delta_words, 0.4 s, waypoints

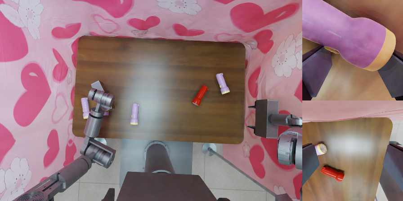R 472 863 -37, 2 100 1, -5 1 -100, 82. L -241 1039 64, 0 100 1, -44 -1 90, 55. Camera 1068, 0 100 5, 100 0 0

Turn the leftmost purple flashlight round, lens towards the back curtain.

R right 0 tipaway 0 L left 1 down 4 near 3 tipaway 0 open 20
